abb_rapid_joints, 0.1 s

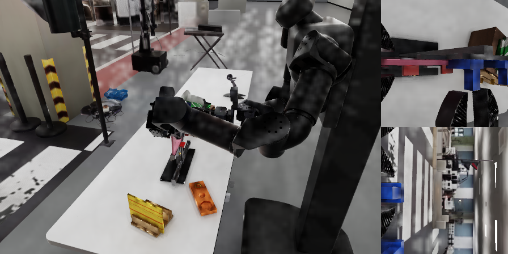R joints -5 -1 60 -103 -1 11 -59, 433 103 311, 100 2 -1, 2 -100 0, 35. L joints -37 51 -33 -91 13 21 -78, 478 202 260, 1 -70 -71, -100 -1 0, 27. Camera 221 1039 797, 19 -85 -50, -98 -21 0
T_ROB_R: MoveAbsJ [-5.0,-0.8,60.1,-102.7,-0.8,11.3,-58.8], vmax, fine, tool0;
T_ROB_R: g_MoveTo 35.1;
T_ROB_L: MoveAbsJ [-37.4,51.0,-32.9,-91.3,13.3,20.7,-78.2], vmax, fine, tool0;
T_ROB_L: g_MoveTo 27.3;

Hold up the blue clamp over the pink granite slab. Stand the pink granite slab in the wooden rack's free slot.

T_ROB_R: MoveAbsJ [-9.0,-1.2,60.6,-100.7,-4.4,10.5,-60.0], vmax, fine, tool0;
T_ROB_R: g_MoveTo 23.8;
T_ROB_L: MoveAbsJ [-37.0,50.2,-33.3,-91.4,12.7,20.6,-77.3], vmax, fine, tool0;
T_ROB_L: g_MoveTo 21.0;
